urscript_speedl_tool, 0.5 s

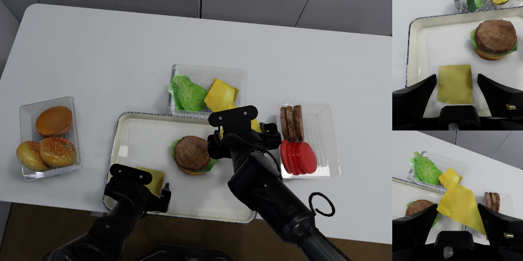R 104 626 213, 5 79 62, 97 -18 14, 90. L -114 736 117, 15 81 57, 97 0 -26, 93. Camera 759, 1 95 33, 100 -1 0

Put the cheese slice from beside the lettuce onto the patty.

speedl(in_tool([0.090, -0.025, 0.062, -0.05, -0.01, 0.07]), a=5) # right
rq_move(34) # right
speedl(in_tool([-0.001, 0.000, 0.001, 0.00, 0.00, 0.00]), a=5) # left
rq_move(16) # left
